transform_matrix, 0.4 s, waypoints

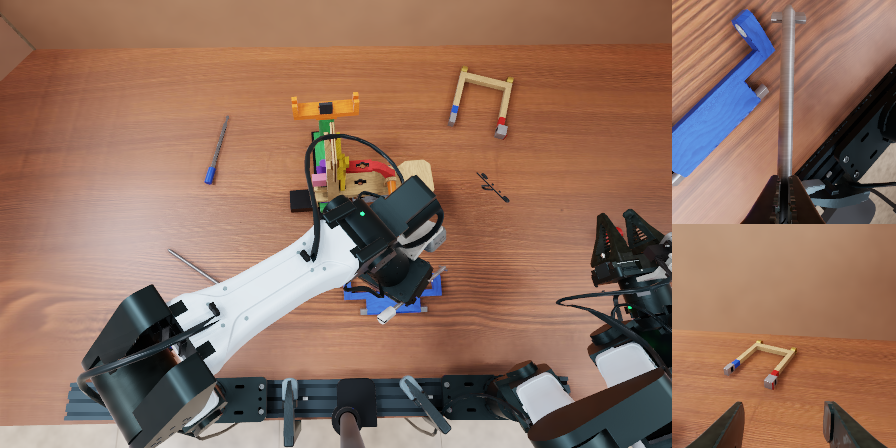R 256 -391 202, 99 13 -4, 13 -99 -1, 41. L 165 -88 131, -24 -45 -86, -54 -68 50, 6. Camera 62 30 787, 31 0 -95, -1 -100 0
right matrix: 0.038 0.129 0.991 0.256 -0.002 -0.992 0.129 -0.391 0.999 -0.007 -0.037 0.202; gripper: 0.041
left matrix: 0.809 -0.538 -0.236 0.165 -0.581 -0.675 -0.454 -0.088 0.085 0.504 -0.859 0.131; gripper: 0.006

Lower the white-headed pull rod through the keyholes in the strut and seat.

right matrix: 0.038 0.129 0.991 0.256 -0.002 -0.992 0.129 -0.391 0.999 -0.006 -0.037 0.203; gripper: 0.042
left matrix: 0.926 -0.066 -0.372 0.143 -0.278 -0.785 -0.554 -0.028 -0.256 0.616 -0.745 0.161; gripper: 0.000
